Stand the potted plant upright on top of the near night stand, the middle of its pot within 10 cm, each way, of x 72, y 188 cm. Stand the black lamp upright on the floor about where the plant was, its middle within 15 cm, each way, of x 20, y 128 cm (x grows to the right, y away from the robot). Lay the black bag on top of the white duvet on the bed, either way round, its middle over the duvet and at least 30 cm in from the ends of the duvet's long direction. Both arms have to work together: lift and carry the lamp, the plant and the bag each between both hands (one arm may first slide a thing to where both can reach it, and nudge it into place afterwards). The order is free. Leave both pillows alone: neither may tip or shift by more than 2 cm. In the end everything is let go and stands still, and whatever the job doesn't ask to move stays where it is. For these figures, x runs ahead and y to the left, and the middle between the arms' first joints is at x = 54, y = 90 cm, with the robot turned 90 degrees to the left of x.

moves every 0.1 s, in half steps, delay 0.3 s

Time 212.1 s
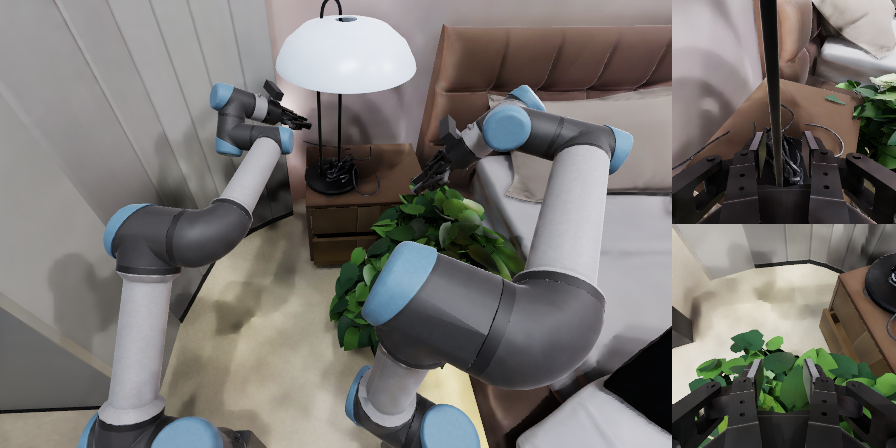C547 R553641411444583508524507597035 L478643496576551540547500412032

R471554539504510482500
R480540528505508488500
R488528519501504492500
R493518513
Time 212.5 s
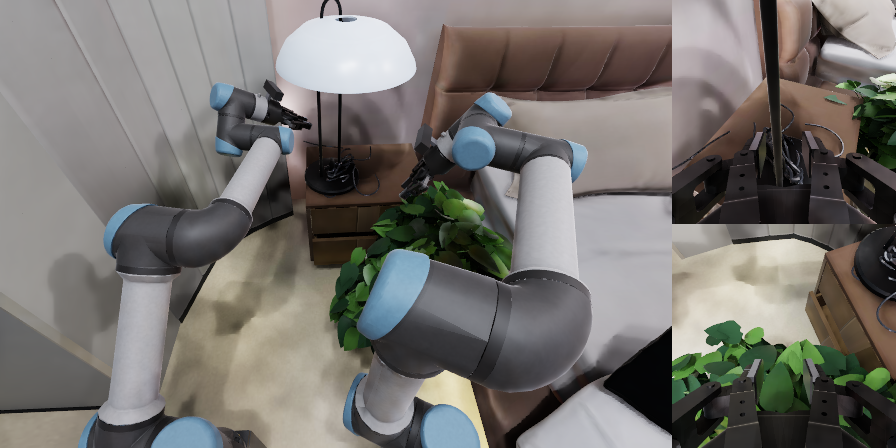C547 R549650417454588512529502596035 L478643496576551540547500412032

R499512508
R501510506
R502508504
R502506504
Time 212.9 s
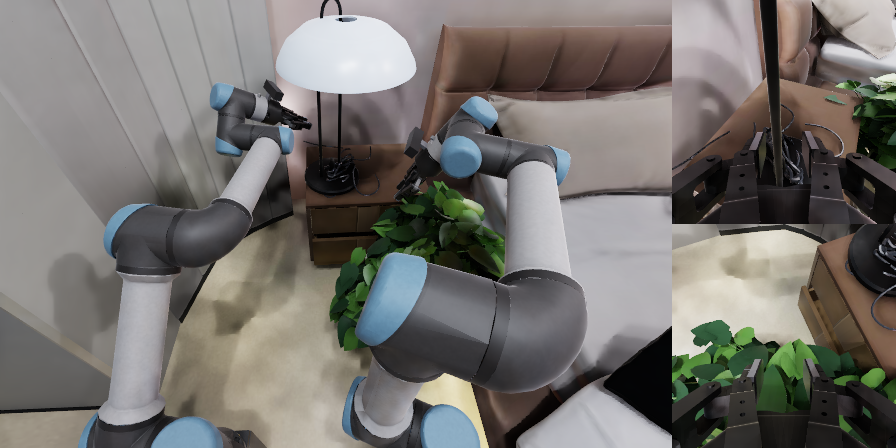C547 R547652419457589514531500595035 L478643496576551540547500412032

R502506502
R502504502
hold
hold
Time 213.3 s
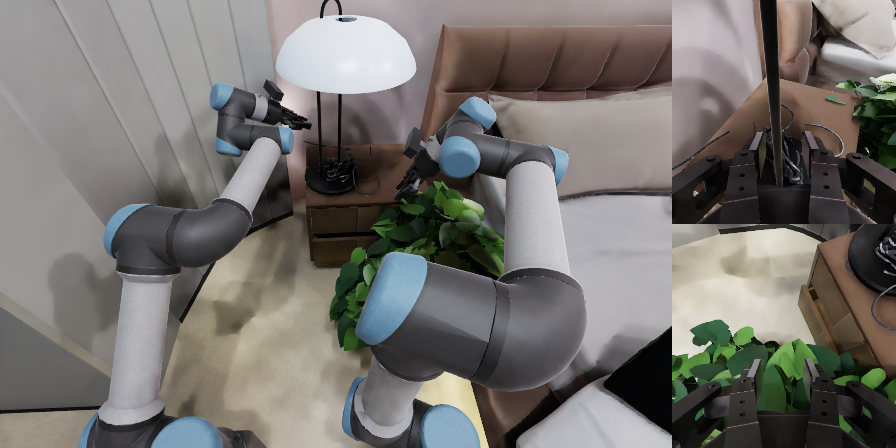C547 R547653420458590514531500595035 L478643496576551540547500412032

hold
R500500504
R499506514502504498500
R501514532501508494500
R501522554503514488500
R499534578505518484500
R495542601508524479500
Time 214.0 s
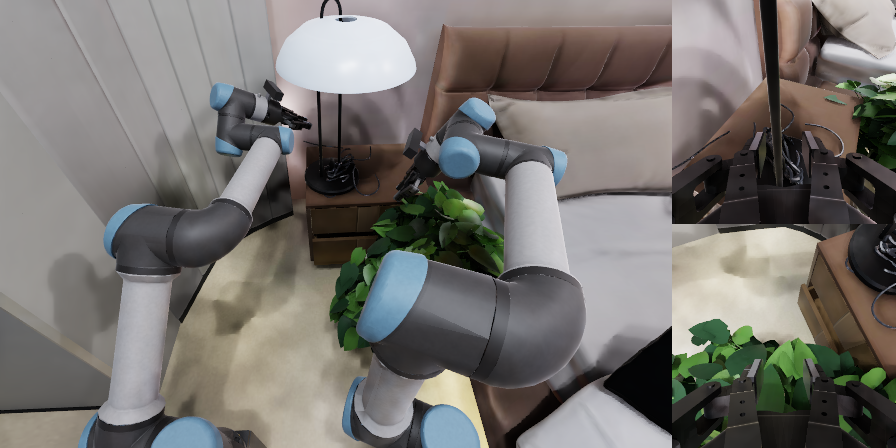C547 R547654421458590514532500595035 L478643496576551540547500412032

R489548625512532477500
R480554644516538477500
R470556661520544476500
R457558674526550478500
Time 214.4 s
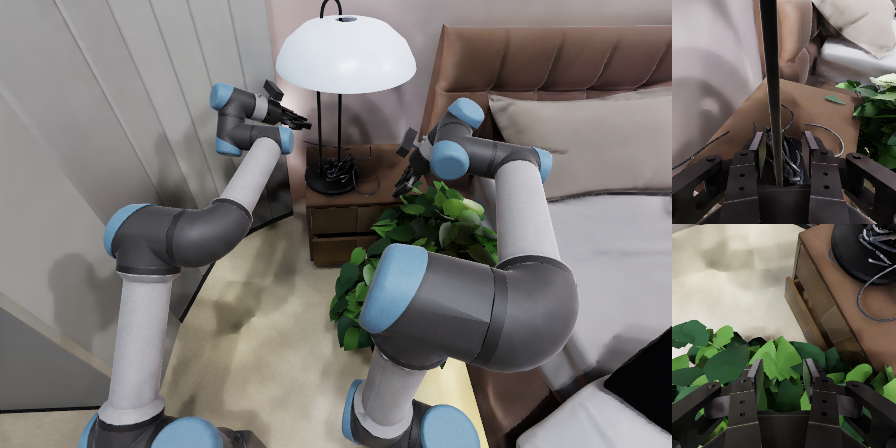C547 R547659430466592519539496592035 L478643496576551540547500412032

R442558682532556481500
R426556685539560487500
R410552685546564494500
R393548678550564502500
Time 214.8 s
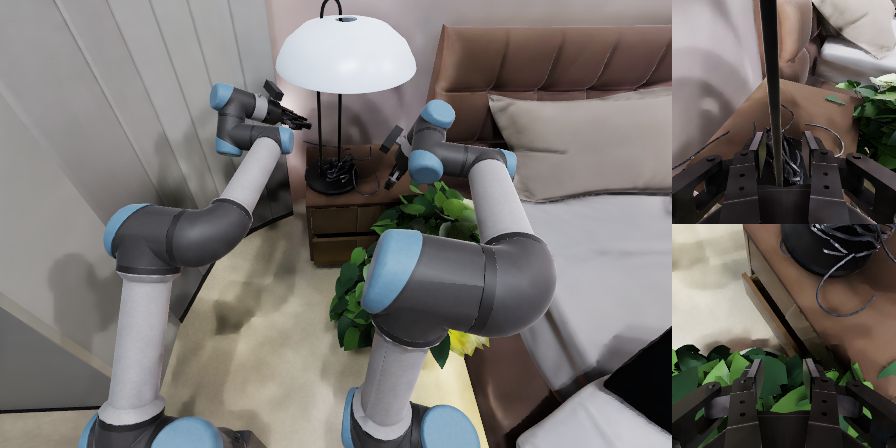C547 R544665447478593529552486584035 L478643496576551540547500412032

R376544665555566509500
R363540650560566517500
R353536631562564525500
R347532610563560533500
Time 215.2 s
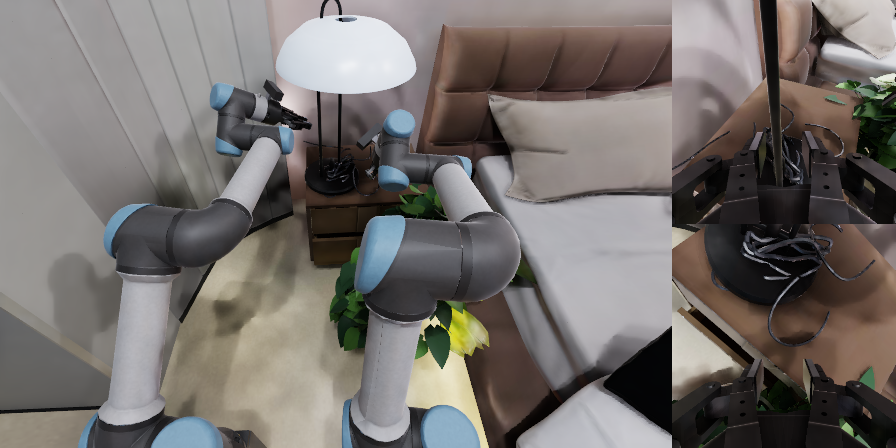C547 R533673472494586551573468561035 L478643496576551540547500412032

R345528586564556541500
R345526564564552545500
R351524543560546549500
R360522524557540551500
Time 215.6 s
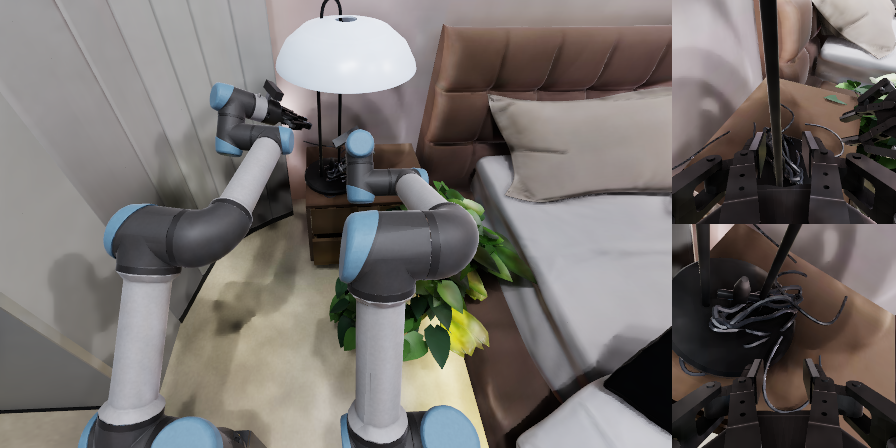C547 R518678486502572569587464534035 L478643496576551540547500412032

R372520509553534550500
R387518498546528546500
R405516490540524543500
R425512488531518535500
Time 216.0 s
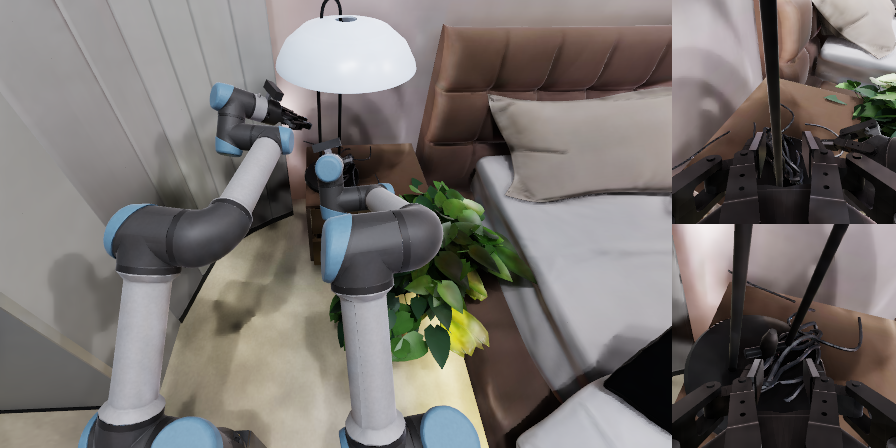C547 R498682492506551586598479505035 L478643496576551540547500412032

R445508489522512526500
R465504493516508517500
R480500496509504509500
R490498499505502506500
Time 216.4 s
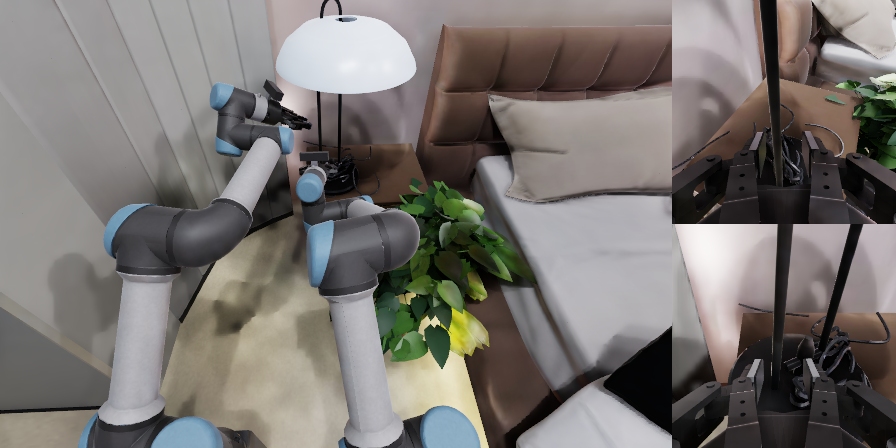C547 R487684491508538592600496494035 L478643496576551540547500412032

R494496501
R496496500
R496496502
R498496502
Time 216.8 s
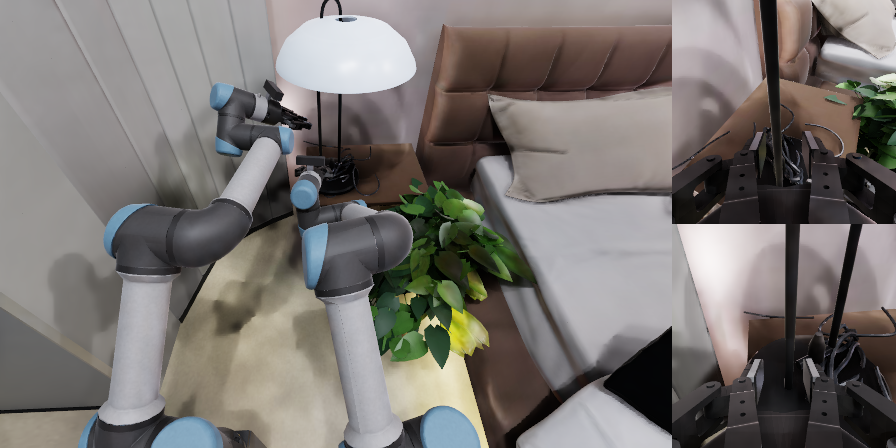C547 R485684491508535593600500492035 L478643496576551540547500412032

hold
hold
hold
hold
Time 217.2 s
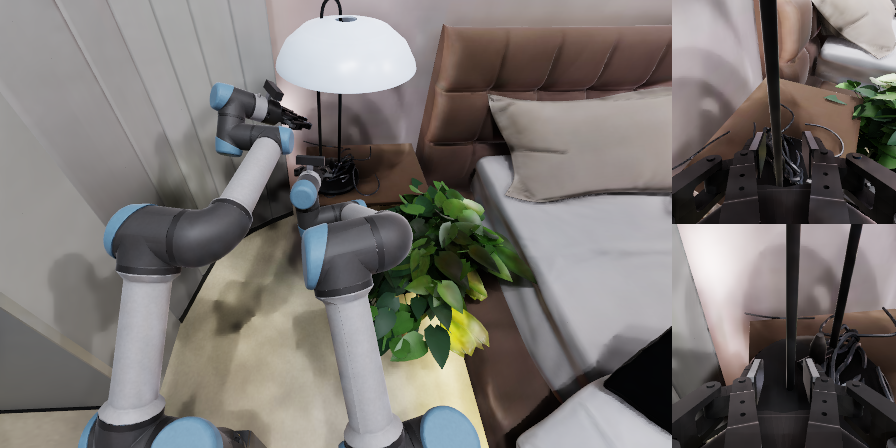C547 R485684491508535593600500492035 L478643496576551540547500412032

hold
R505504510500496498500 L507502507500496500500
R510504519502494498500 L513502515502492500500
R512504525502492500500 L518502519502490500500
R515504529502492500500 L520506522502488500500
R517504531502492500500 L522510524500488500500
R517504531502492500500 L522514524500490500500
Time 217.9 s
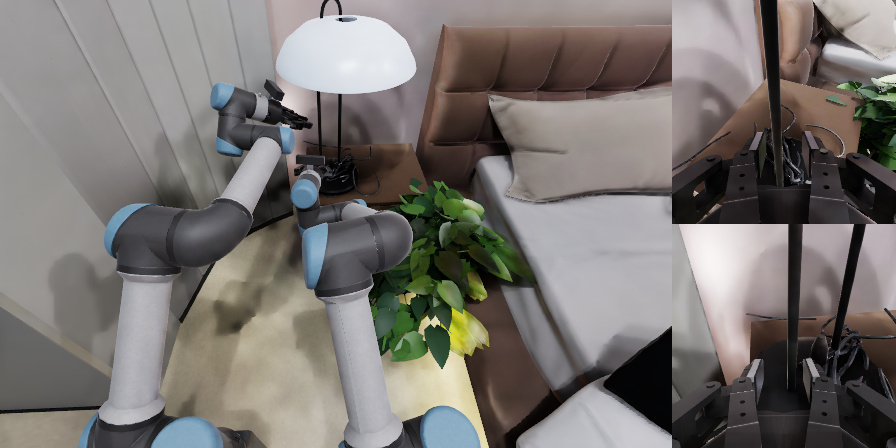C547 R485684492507535594600500493035 L479643497576551541548500412032

R517504531502494500500 L520514522500490500500
R514504523 L516514519500492500500
R512504523 L516516517
R510504521 L515518515
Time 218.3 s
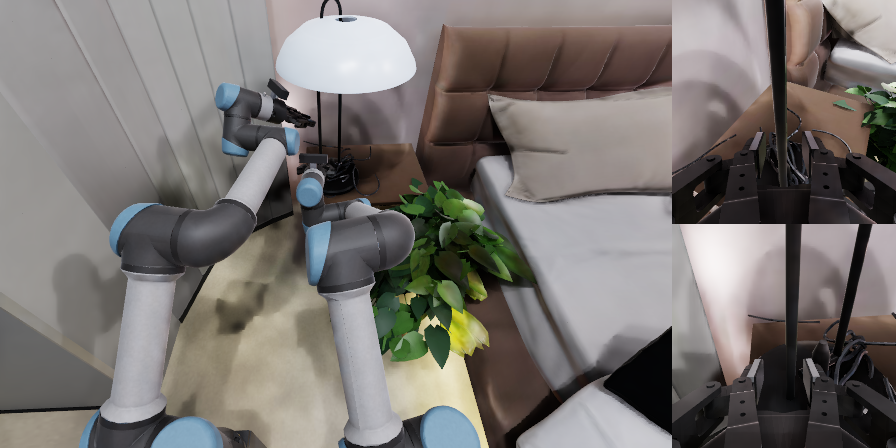C547 R486685495503534594600500497035 L482643499574551545552501414032

R508504521 L515518513
R506506520 L515518513
R506506520 L513518511
R506506518 L513518511
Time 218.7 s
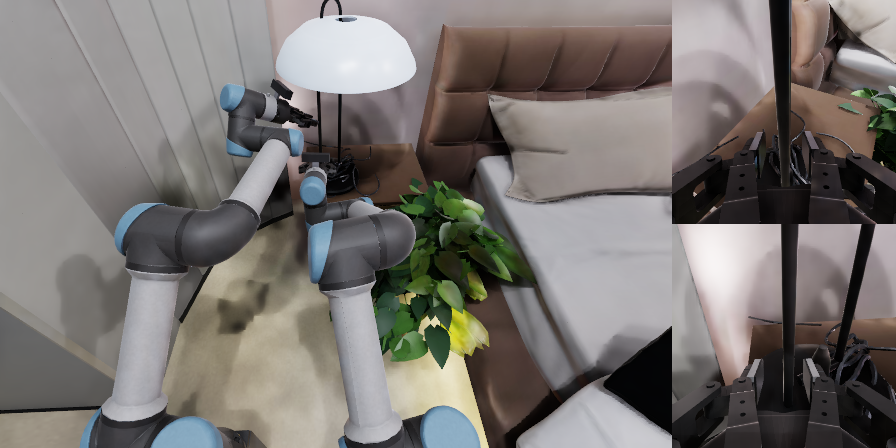C547 R487685498502534594600500498035 L483643501572550547554501416032

R505506516 L511518511
R507504513500498498500 L509516509
R507504511 L509516509
R507504511 L507516507
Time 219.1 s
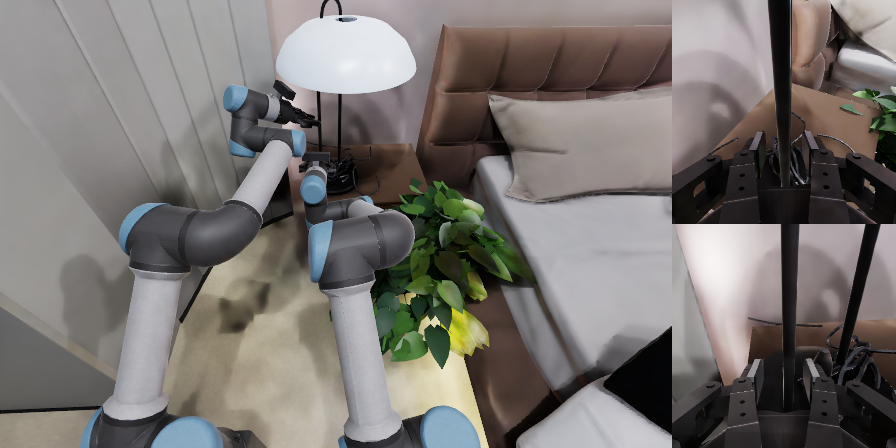C547 R487686500502534594600500498035 L485645502572550547554501416032

R507504511 L507516507
R505504512 L507516507
R505504510 L507516507
R505504510 L507514507
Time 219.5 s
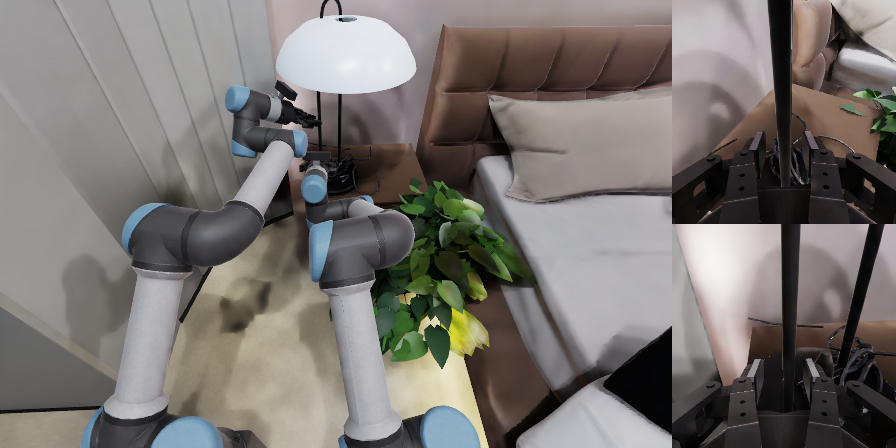C547 R487686501501534594600500499035 L486645502572550547554501416032

R505504510 L507514507
R507504509 L507514507
R507504509 L507514507
R507504509 L506516505
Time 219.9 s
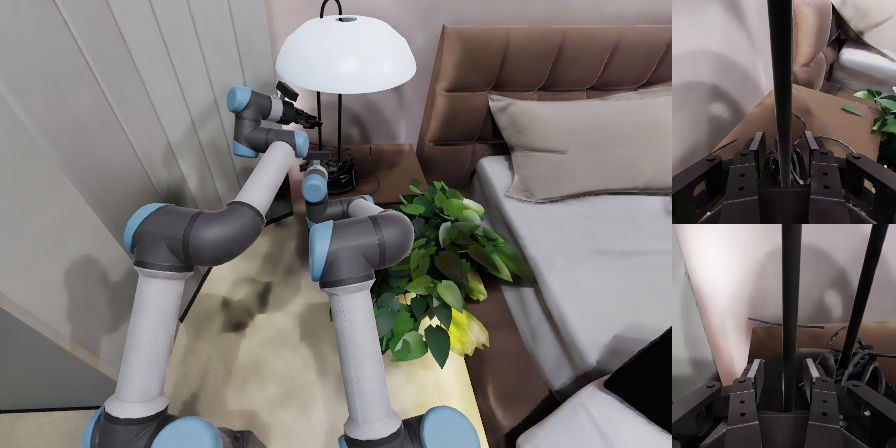C547 R487687502501534594600500499035 L487646503572550547554501416032

R507504509 L506516505
R505504510 L506516505
R505504510 L506514505
R505502508500502500465 L505514506498500500469
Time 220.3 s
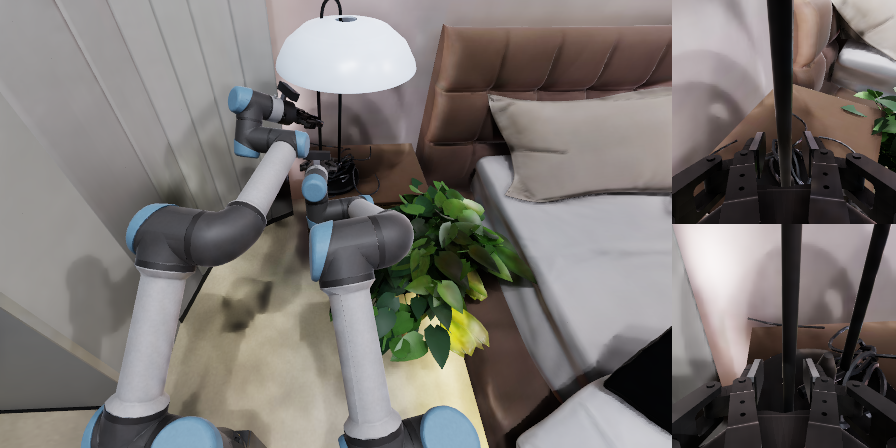C547 R487687503501534594600500499035 L488646504572550547554501416032

R506502505500502500465 L503512506498500500469
R506502503500502500465 L502512504498500500469
R506502501 L502512504
R504502502500500500479 L500512502498500500478
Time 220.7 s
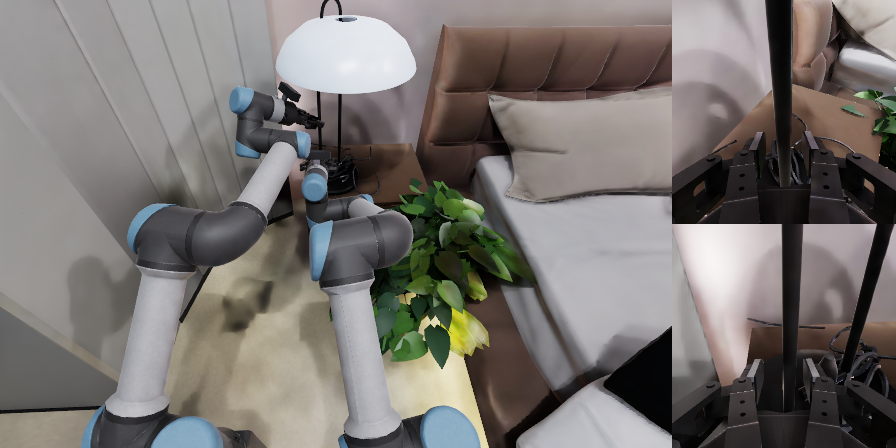C547 R487687504501534594600500499035 L488647504572550547554501416032

R500500500 L500500500500500500500
hold
R502500498 L500500502
R502500496500500500514 L500500504500500500514
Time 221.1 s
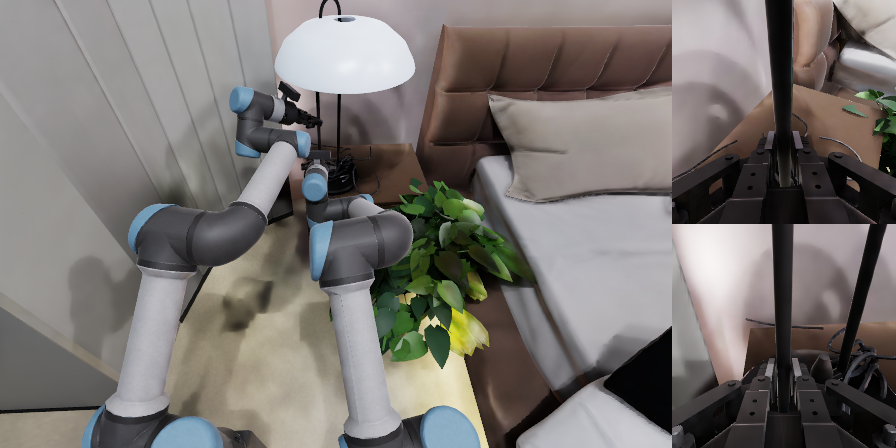C547 R488687504501533594600500499012 L488647504572550547554501416012

R503498494 L501500506
R503498494 L499500506
R502498496500500500488 L498500504500500500488
R502498496500500500481 L498500504500500500485
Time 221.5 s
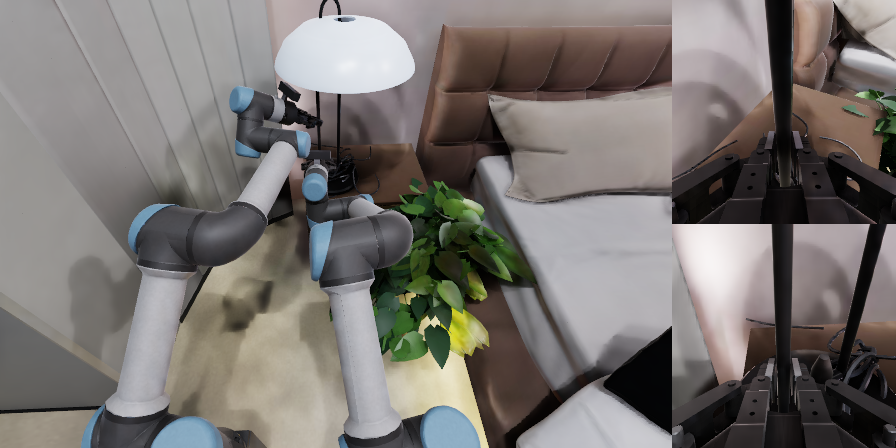C547 R488687504501533594600500499012 L488647504572551547554501416012

R502494498500500500474 L498504502500500500474
R502494498500500500474 L498504502500500500474
R502494498500500500488 L498506502500500500483
R500494498500500500488 L496506502500500500488
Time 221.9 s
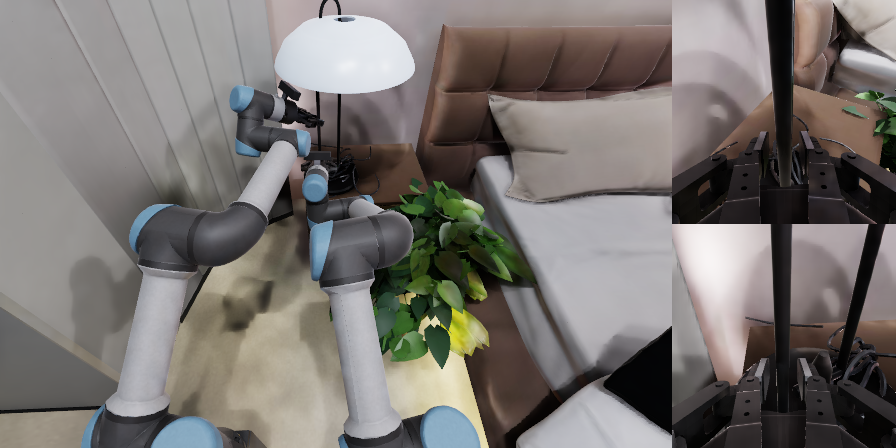C547 R488688504501534594600500499019 L488646505572550547554501416022

R500494498502500500488 L496506502500500500488
R500494498 L496506502500500500488
R500494500 L496506502
R500494500 L496506502
R500494500 L496506502
R500494500 L496506502
R500494500 L496506502
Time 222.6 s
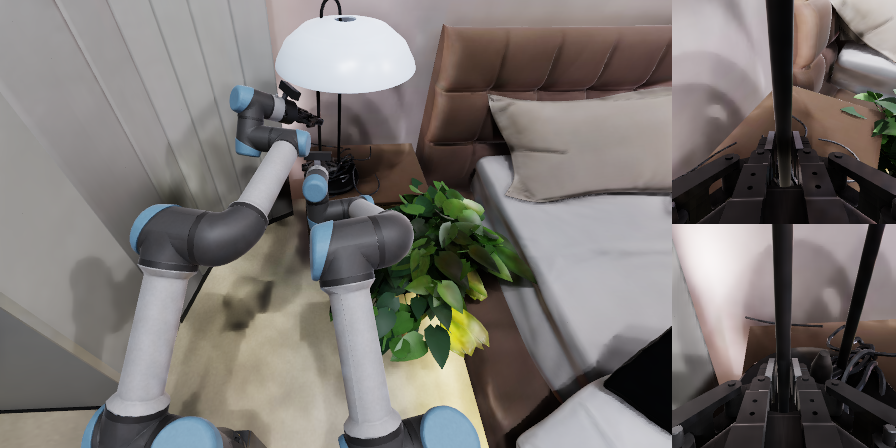C547 R488688504501534594600500499012 L489646505573550547554501416012

R500494500 L496506502
R500494500 L496506502
R500494500 L496506502
R500494500 L496506502
R500494500 L496506502
R500494500 L496506502
R500494500 L496506502
R500478500 L496490502
R500462500 L496476502
R500444500 L496456502
R500424500 L496436502
R500416500 L496428502
R500412500 L496424500
R502426500 L496438500
R502440500 L496452500
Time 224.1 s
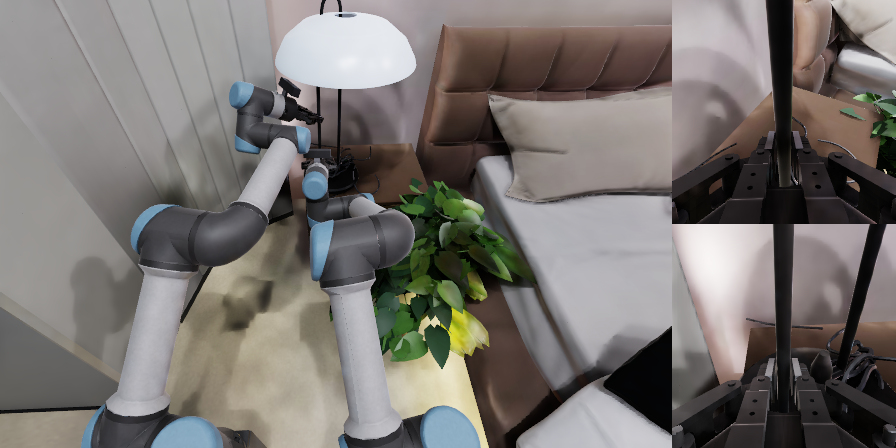C547 R488685504501535594600500499012 L489643505573551546554500416012

R500454502 L496466500
R500464502 L496474500
R500468502 L496480498
R502470502 L496482498
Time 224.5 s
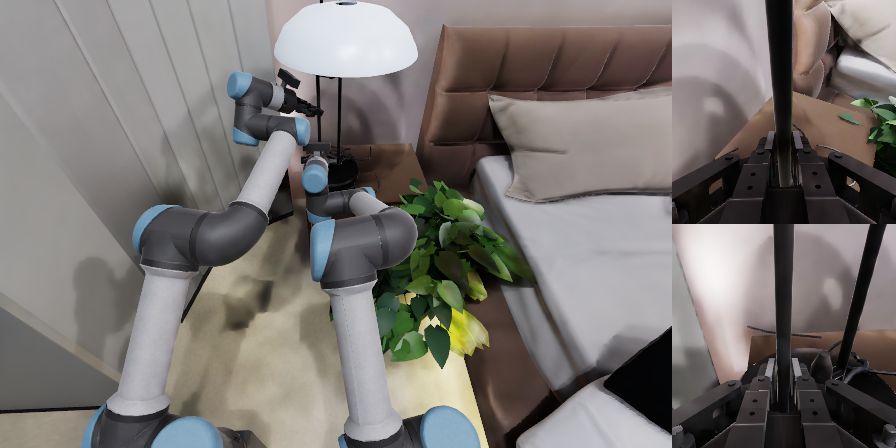C547 R488679503501535594600500499012 L489637505573551546554499416012

R502472502 L496484498
R502472502 L496484498
R497472490 L493484487504498500490
R494472478504498500490 L488484475
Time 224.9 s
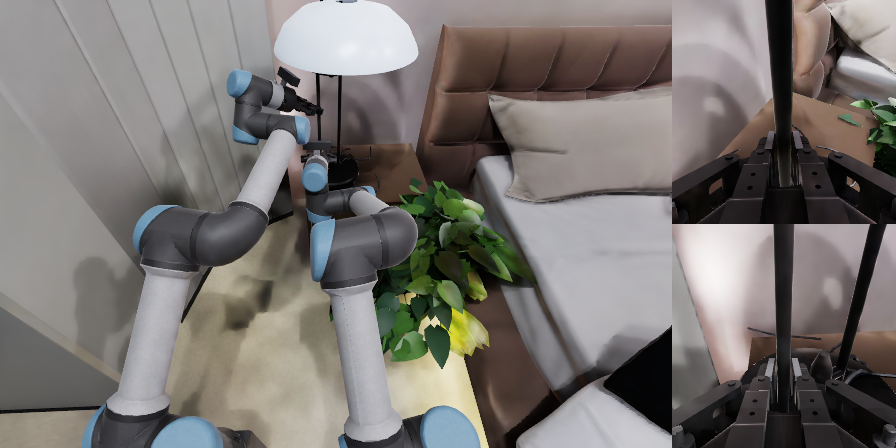C547 R488678503501535594600500499012 L489636505573551546554500416012

R491470467 L485482465502496500490
R493472468 L487484467
R493472464 L487484463502496500490
R493472462504496502490 L487484461502494500490
R490472459 L484484457502494500490
R490472455504496502490 L484484453502494500490
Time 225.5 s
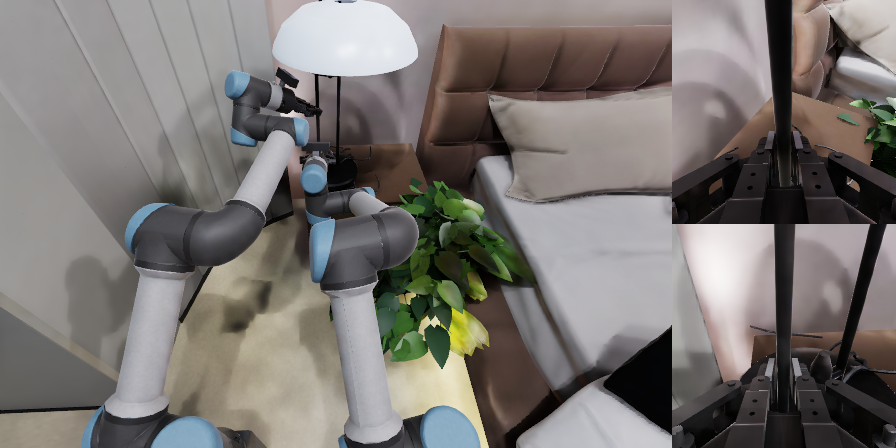C547 R487678501500535594600499500012 L488636502572551547555500416012

R488472453504496502490 L482484451502494500490
R491472461 L484486459
R491472461 L484486459
R491474461506496499490 L484486457502496502490
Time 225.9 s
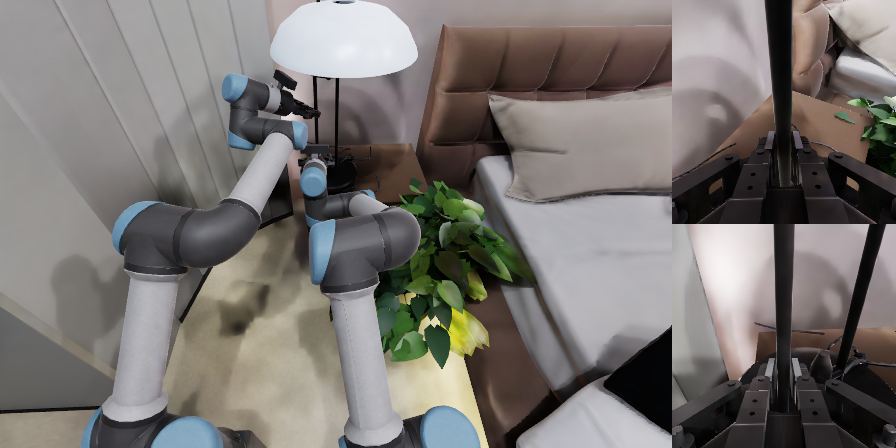C547 R486677496499536593600500501012 L487635498571551548556500417012

R490472457506496499490 L484486455
R490472455506496499490 L484486451502494502490
R490472453504496500490 L484486451502494500490
R490472453 L484486449502494500490
